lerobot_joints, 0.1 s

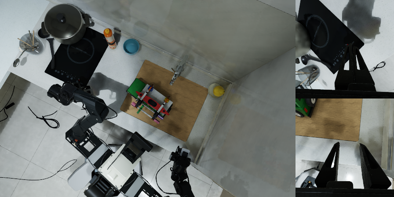R joints 50 59 -40 -1 -34 2, 297 -202 202, 67 25 -70, 34 -94 -1, 30. L joints 103 72 -61 78 -62 143, 190 458 221, 51 18 -84, -57 -66 -49, 0. Camera 237 8 1458, 12 10 -99, 65 -76 1
{"right_j1.pos": 49.9, "right_j2.pos": 58.5, "right_j3.pos": -39.5, "right_j4.pos": -1.1, "right_j5.pos": -33.7, "right_j6.pos": 1.8, "right_grip.pos": 33, "left_j1.pos": 102.7, "left_j2.pos": 71.7, "left_j3.pos": -61.2, "left_j4.pos": 77.9, "left_j5.pos": -62.0, "left_j6.pos": 143.0, "left_grip.pos": 0}

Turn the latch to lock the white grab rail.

{"right_j1.pos": 49.9, "right_j2.pos": 58.5, "right_j3.pos": -39.5, "right_j4.pos": -1.1, "right_j5.pos": -33.7, "right_j6.pos": 1.8, "right_grip.pos": 33, "left_j1.pos": 103.0, "left_j2.pos": 69.1, "left_j3.pos": -56.8, "left_j4.pos": 71.4, "left_j5.pos": -63.1, "left_j6.pos": 135.6, "left_grip.pos": 0}
